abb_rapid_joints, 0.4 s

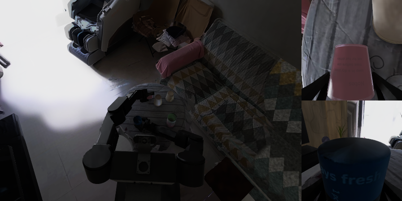R joints -33 17 81 -69 -36 7 -27, 392 97 55, 39 92 1, 92 -39 1, 65. L joints 63 -1 -79 20 15 -34 -10, 652 37 37, 46 -34 -82, -89 -18 -42, 62. Camera -105 -36 1234, 51 3 -86, 4 -100 0
T_ROB_R: MoveAbsJ [-33.0,17.2,81.0,-68.9,-35.6,7.1,-26.7], vmax, fine, tool0;
T_ROB_R: g_MoveTo 65.2;
T_ROB_L: MoveAbsJ [62.7,-1.2,-78.7,19.8,15.4,-34.0,-10.4], vmax, fine, tool0;
T_ROB_L: g_MoveTo 62.0;

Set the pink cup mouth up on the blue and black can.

T_ROB_R: g_MoveTo 62.7;
T_ROB_L: MoveAbsJ [62.5,-6.1,-76.6,31.1,18.5,-33.8,-18.7], vmax, fine, tool0;
T_ROB_L: g_MoveTo 59.8;
